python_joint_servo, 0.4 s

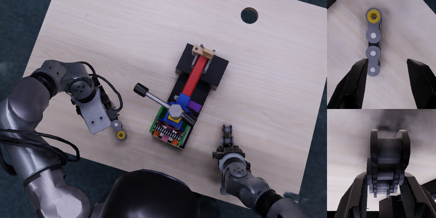R joints -48 -43 88 11 -96 -2 32, 240 -121 23, 47 14 -87, -30 96 0, 31. L joints -85 66 -121 27 -9 -42 -41, 208 208 104, -23 -24 -94, -70 72 -1, 41. Camera 112 11 1082, 16 5 -99, 32 -95 0
right.servo_j([-0.833, -0.749, 1.528, 0.191, -1.672, -0.042, 0.552])
right.gripper.move(0.031)
left.servo_j([-1.482, 1.157, -2.107, 0.477, -0.156, -0.740, -0.713])
left.gripper.move(0.041)

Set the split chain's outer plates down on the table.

right.servo_j([-0.869, -0.747, 1.604, 0.190, -1.619, 0.001, 0.564])
right.gripper.move(0.000)
left.servo_j([-1.503, 1.189, -2.112, 0.457, -0.148, -0.769, -0.733])
left.gripper.move(0.042)
